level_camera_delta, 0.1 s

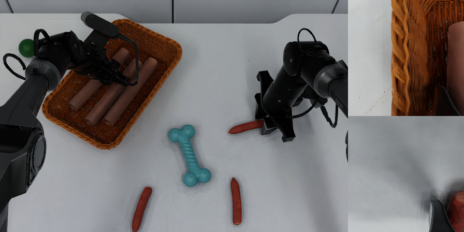R 193 916 453, -16 98 -7, 25 -3 -97, 31. L -145 898 577, 25 88 41, 85 0 -52, 33. Camera 931, 0 89 46, 100 0 0

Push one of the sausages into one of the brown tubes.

R503499501501500500499 L500500500500500500499
